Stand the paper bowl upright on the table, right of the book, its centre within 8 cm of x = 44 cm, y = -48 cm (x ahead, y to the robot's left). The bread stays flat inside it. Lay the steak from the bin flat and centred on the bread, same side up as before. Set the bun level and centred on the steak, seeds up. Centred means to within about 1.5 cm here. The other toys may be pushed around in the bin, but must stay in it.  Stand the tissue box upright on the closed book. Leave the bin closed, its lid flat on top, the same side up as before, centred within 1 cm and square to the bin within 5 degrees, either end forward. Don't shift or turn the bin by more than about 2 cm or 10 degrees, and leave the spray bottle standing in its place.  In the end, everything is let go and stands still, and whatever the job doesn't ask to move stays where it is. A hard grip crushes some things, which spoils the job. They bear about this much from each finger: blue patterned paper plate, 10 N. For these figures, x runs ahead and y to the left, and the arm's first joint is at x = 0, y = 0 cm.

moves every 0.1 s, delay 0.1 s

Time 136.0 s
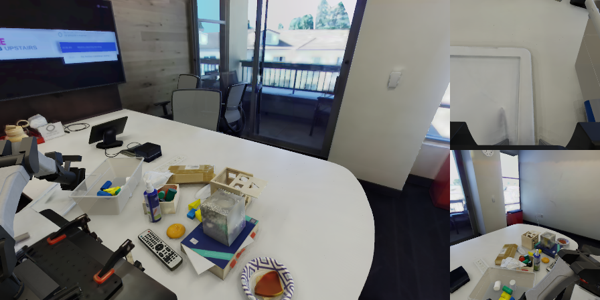C527 R325665466500567575600498501038

R499500500
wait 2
R500501499500500500486
R500503499500500499486
R501505498500500499495
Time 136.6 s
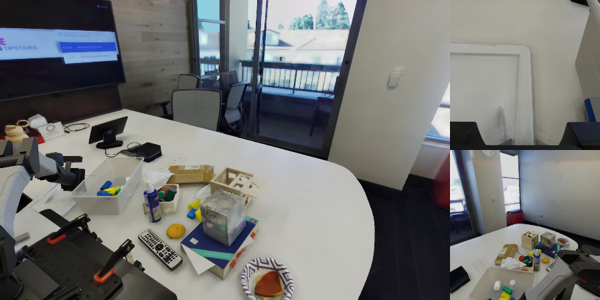C527 R325665466500567574600498501025

R501507497499500499505
R501506497499500499477
R500505497499500500477
R501505497499500500484
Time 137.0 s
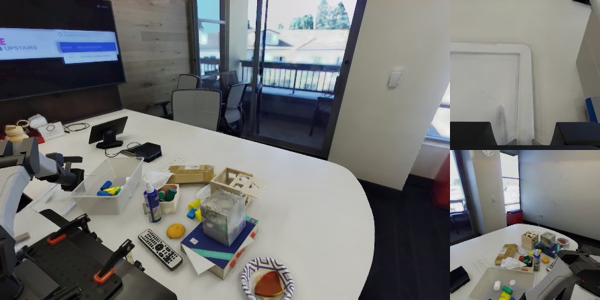C527 R325666465500567574600499501017

R500505497499500500484
R500501499500500500485
R500497500
R498486504502500501490
R497475509504500502490
R495460511505500502490
R494447513506500503490
R494425511506500502490
R493427513507500503490
R492412513508500503490
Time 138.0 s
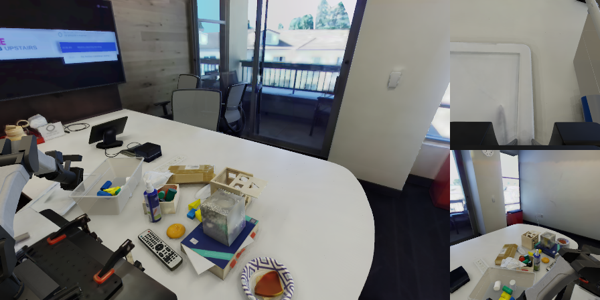C527 R325662465501569572600497501016

R493427511507500503490
R494422506505500502490
R495414503504500502490
R494423505505500502490
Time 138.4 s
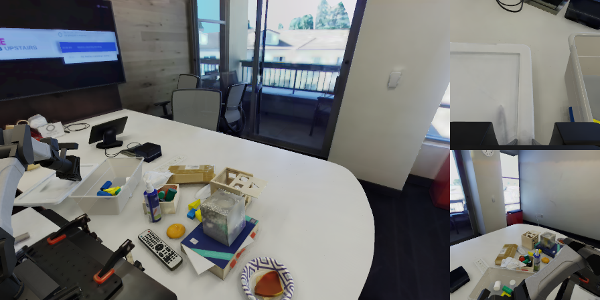C527 R325649464502571570600496502016

R490429515510500505490
R500426515511500505490
R512426507507500503490
R525434504506500503490
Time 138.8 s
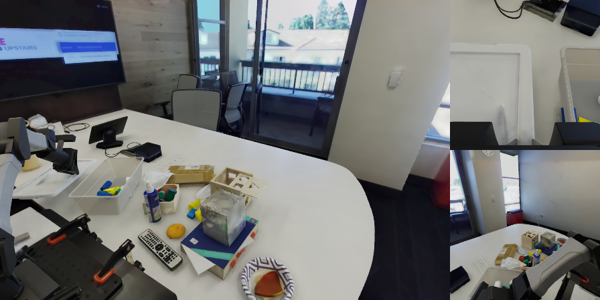C527 R326639464502571570600496502016

R537444504507500503490
R542458502506500502490
R544472498503500501490
R541477496503499501490
